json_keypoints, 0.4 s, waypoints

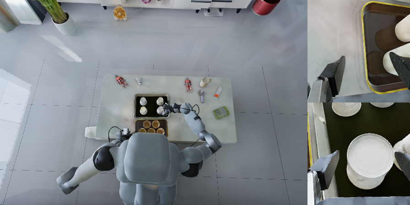R 428 -66 64, 12 68 -72, 98 -17 0, 80. L 193 174 65, 45 -27 -85, 9 -93 35, 60. Camera 54 -11 1494, 29 1 -96, 8 -100 1
{"right": {"points": [413.8, -147.8, 150.6, 378.9, -57.4, 64.0, 477.3, -74.7, 63.9]}, "left": {"points": [138.5, 206.7, 167.4, 196.3, 136.5, 79.4, 189.4, 211.5, 51.6]}}

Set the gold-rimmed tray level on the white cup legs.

{"right": {"points": [382.4, -205.7, 197.4, 358.0, -110.0, 112.9, 451.5, -144.3, 106.0]}, "left": {"points": [138.7, 206.6, 167.6, 196.3, 136.7, 79.4, 189.5, 211.1, 51.9]}}
